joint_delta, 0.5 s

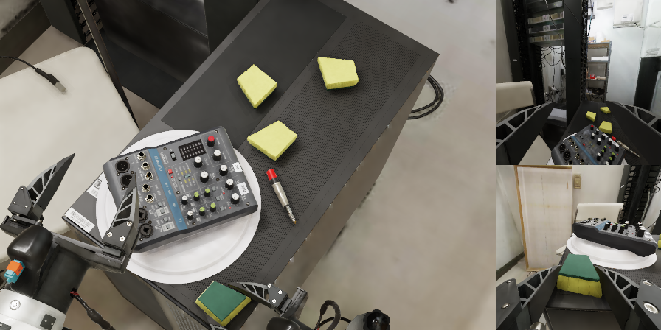R joints -100 -63 44 -77 10 -26 0, 314 4 8, 71 66 -23, 69 -73 2, 53. L joints 110 -92 -101 -110 -5 2 -42, 436 123 250, 85 -52 0, -52 -85 6, 79. Camera 111 16 902, 42 -9 -90, -21 -98 0

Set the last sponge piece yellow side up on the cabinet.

R471541509409507543487460
